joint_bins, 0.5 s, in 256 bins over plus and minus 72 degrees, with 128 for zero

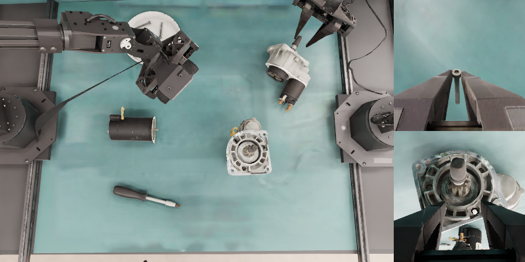R joints -68 5 31 31 72 37, 222 -272 93, -40 35 -85, -52 -85 -10, 31. L joints 18 4 24 -22 34 83, 96 28 126, -6 -52 -85, -66 66 -36, 7. Camera -164 13 799, 19 -2 -98, 1 -100 2

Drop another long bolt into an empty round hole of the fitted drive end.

128 128 128 128 128 128 113 84 121 140 66 61 113 0
